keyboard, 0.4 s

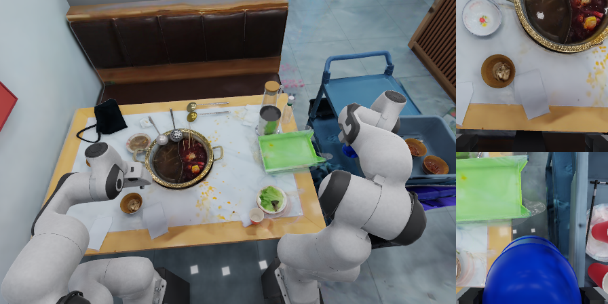R 539 878 606, -1 100 3, 100 1 9, 68. L -414 902 418, 2 100 0, 99 -2 11, 78. Camera 1258, -2 84 54, 100 2 0

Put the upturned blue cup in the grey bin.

R> d117 r14 w1 q5 x4
